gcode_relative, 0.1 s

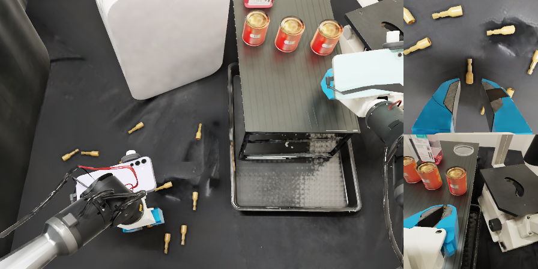R 490 -321 208, 82 5 -57, 7 -100 0, 5. L 191 91 31, 7 -7 -99, 24 -97 8, 32. Camera 47 -20 886, 40 -1 -92, 1 -100 2

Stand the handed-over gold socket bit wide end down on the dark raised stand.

T1 G91 G1 X0.4 Y0.6 Z-1.1 A0.0 B0.0 C0.0 S0.0
T2 G91 G1 X0.2 Y0.0 Z-3.0 A0.5 B0.7 C-0.2 S32.2
